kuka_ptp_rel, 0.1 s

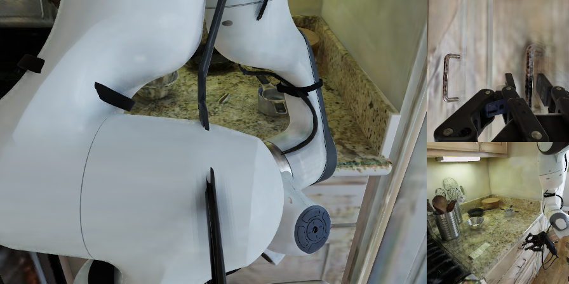R joints -14 42 -18 -146 123 112 -70, 399 -106 -116, 72 38 -58, 64 -3 77, 32. Camera -250 -54 522, 82 -8 -57, -9 -100 0

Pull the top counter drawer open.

PTP_REL {A1 0.08, A2 0.05, A3 0.04, A4 0.11, A5 -0.01, A6 0.10, A7 0.02}
GRIP(0.0)
